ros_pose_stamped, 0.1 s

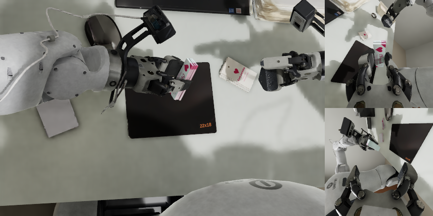R 338 -151 208, -1 91 -42, 0 -42 -91, 114. L 330 1 174, 1 -94 -34, -76 -23 61, 26. Camera 152 198 873, 16 -21 -96, -4 -98 21
right_pose: {position: {x: 0.3381, y: -0.1513, z: 0.2076}, orientation: {x: -0.842, y: -0.001, z: 0.004, w: 0.540}}
right_gripper: {position: 0.1139}
left_pose: {position: {x: 0.3303, y: 0.0012, z: 0.1736}, orientation: {x: 0.745, y: -0.341, z: 0.243, w: 0.519}}
left_gripper: {position: 0.0265}

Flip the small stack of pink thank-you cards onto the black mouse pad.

right_pose: {position: {x: 0.3396, y: -0.1770, z: 0.2101}, orientation: {x: -0.864, y: 0.000, z: -0.001, w: 0.504}}
right_gripper: {position: 0.1138}
left_pose: {position: {x: 0.3218, y: -0.0094, z: 0.1640}, orientation: {x: 0.820, y: -0.248, z: 0.148, w: 0.494}}
left_gripper: {position: 0.0000}
